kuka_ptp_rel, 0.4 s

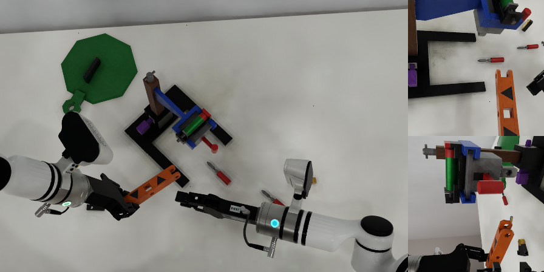R joints 6 103 -138 -68 152 39 -47, 272 15 127, 34 91 -24, -10 -22 -97, 26. L joints -49 -67 155 91 -109 -42 23, 279 120 122, -4 -40 -92, -84 -49 25, 22. Camera 111 -3 1038, 29 -3 -96, -9 -100 0

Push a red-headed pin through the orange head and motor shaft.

R: PTP_REL {A1 -4.70, A2 -4.81, A3 -1.09, A4 -11.52, A5 -7.18, A6 -11.74, A7 -6.72}
R: GRIP(26.3)
L: PTP_REL {A1 1.86, A2 1.09, A3 -0.93, A4 -0.61, A5 -1.23, A6 -0.97, A7 3.05}
L: GRIP(0.0)
